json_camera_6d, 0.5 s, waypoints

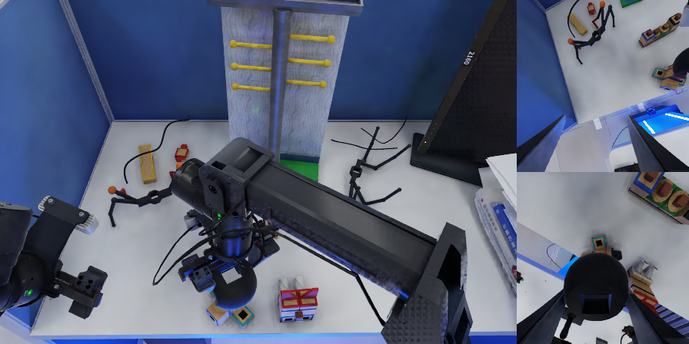R -45 174 595, -8 72 69, 84 -33 43, 76. L -273 141 515, 4 13 99, 92 37 -9, 80. Camera 703, 1 -65 -76
{"right": {"position": [-0.045, 0.174, 0.595], "rotation": [-0.539, -0.616, 0.575, 0.839, -0.331, 0.432], "gripper": 0.076}, "left": {"position": [-0.273, 0.141, 0.515], "rotation": [0.379, -0.920, 0.105, 0.924, 0.371, -0.090], "gripper": 0.080}}

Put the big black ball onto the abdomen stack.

{"right": {"position": [-0.049, 0.177, 0.595], "rotation": [-0.694, -0.547, 0.468, 0.720, -0.516, 0.465], "gripper": 0.035}, "left": {"position": [-0.275, 0.151, 0.509], "rotation": [0.218, -0.973, 0.081, 0.966, 0.203, -0.160], "gripper": 0.081}}
